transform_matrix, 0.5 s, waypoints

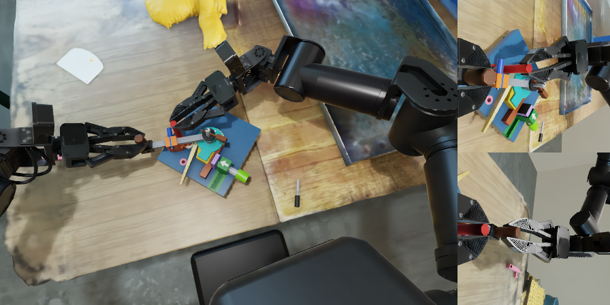R 457 96 146, -27 92 -27, 96 28 0, 16. L 434 194 139, 4 -86 -51, -100 -5 0, 22. Camera 170 38 709, 31 -8 -95, -25 -97 0
right matrix: -0.075 0.959 -0.273 0.457 0.264 0.283 0.922 0.096 0.962 -0.002 -0.274 0.146; gripper: 0.016
left matrix: 0.027 -0.999 0.043 0.434 -0.506 -0.051 -0.861 0.194 0.862 0.001 -0.507 0.139; gripper: 0.022

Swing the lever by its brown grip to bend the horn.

right matrix: -0.076 0.959 -0.272 0.457 0.264 0.283 0.922 0.095 0.961 -0.001 -0.275 0.142; gripper: 0.000
left gripper: 0.000
